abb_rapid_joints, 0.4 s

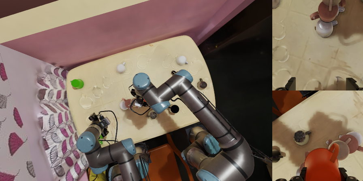R joints 111 -76 82 -83 -85 55, 437 83 255, -24 -1 -97, 55 82 -14, 59. L joints 91 -109 120 -108 -92 -106, 377 381 245, 12 -3 -99, -95 -29 -11, 87. Camera 453 134 1162, 4 -3 -100, -32 -95 1
T_ROB_R: MoveAbsJ [110.8,-76.2,82.3,-82.6,-85.2,55.0], vmax, fine, tool0;
T_ROB_R: g_MoveTo 59.0;
T_ROB_L: MoveAbsJ [91.2,-108.9,119.6,-107.9,-92.3,-105.6], vmax, fine, tool0;
T_ROB_L: g_MoveTo 86.9;

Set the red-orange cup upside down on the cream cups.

T_ROB_R: MoveAbsJ [115.7,-82.6,97.3,-104.6,-90.1,55.7], vmax, fine, tool0;
T_ROB_R: g_MoveTo 28.7;
T_ROB_L: MoveAbsJ [94.2,-104.1,115.3,-101.1,-90.0,-105.8], vmax, fine, tool0;
T_ROB_L: g_MoveTo 87.6;
